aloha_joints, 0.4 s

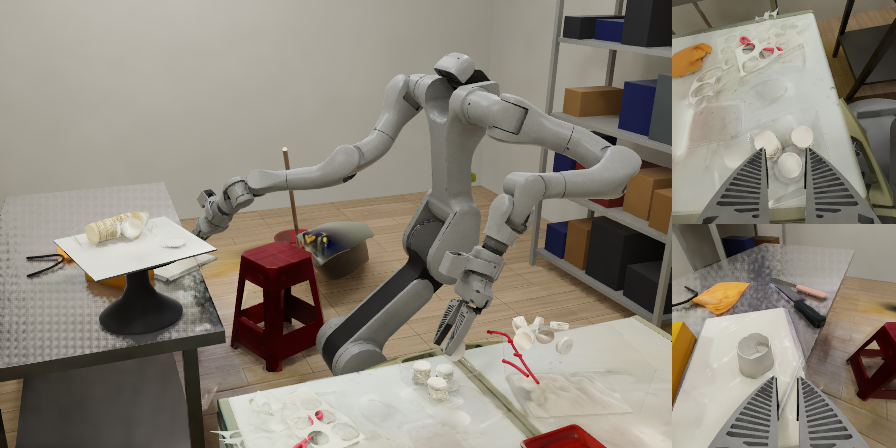R joints -45 14 35 -55 2 -23 -52, 674 -481 67, 33 -65 -68, -90 -43 -4, 25. L joints 154 33 -57 -146 -53 64 -3, 251 474 113, 49 7 -87, -8 -99 -12, 51. Camera 956 1687 911, -32 -88 -34, -94 34 0
[2.688, 0.579, -0.992, -2.550, -0.926, 1.112, -0.050, 0.42, -0.781, 0.253, 0.603, -0.967, 0.042, -0.394, -0.900, 0.21]

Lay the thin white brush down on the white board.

[2.688, 0.579, -0.992, -2.550, -0.926, 1.112, -0.050, 0.44, -0.743, 0.320, 0.641, -0.924, -0.003, -0.376, -0.947, 0.22]
